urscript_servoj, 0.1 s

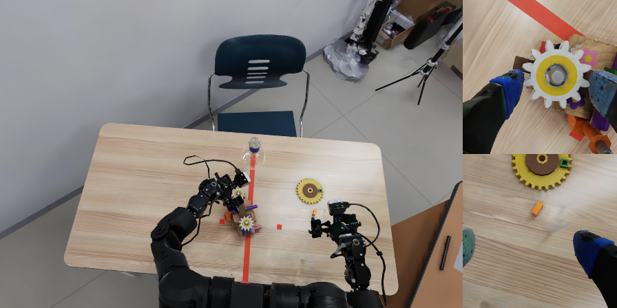R joints -13 44 3 101 42 8 -45, 302 -251 149, 62 15 -77, 24 -97 0, 77. L joints -47 -22 62 55 -43 -27 40, 377 52 87, 27 -43 -86, -83 -55 2, 52. Camera -28 50 1249, 44 3 -90, 9 -100 1
servoj([-0.2201, 0.7698, 0.0486, 1.7545, 0.7303, 0.1379, -0.7887]) # right
rq_move(46) # right
servoj([-0.8166, -0.3759, 1.0833, 0.9556, -0.7524, -0.4734, 0.7000]) # left
rq_move(114) # left

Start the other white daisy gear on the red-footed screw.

rq_move(47) # right
servoj([-0.8772, -0.3469, 1.1281, 0.8476, -0.7024, -0.6347, 0.6219]) # left
rq_move(225) # left
